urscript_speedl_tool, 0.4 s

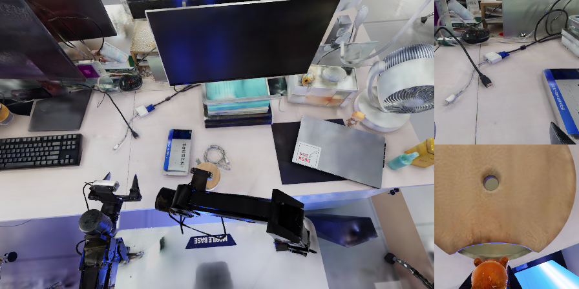R -74 818 170, 12 91 40, 97 -1 -26, 18. L -337 756 217, 5 18 98, 100 0 -5, 87. Camera 890, -2 91 40, 100 2 0

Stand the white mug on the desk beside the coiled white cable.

speedl(in_tool([0.000, -0.001, 0.002, 0.00, 0.00, 0.01]), a=5) # right
rq_move(137) # right
speedl(in_tool([0.000, 0.000, 0.000, 0.00, 0.00, 0.00]), a=5) # left
rq_move(0) # left
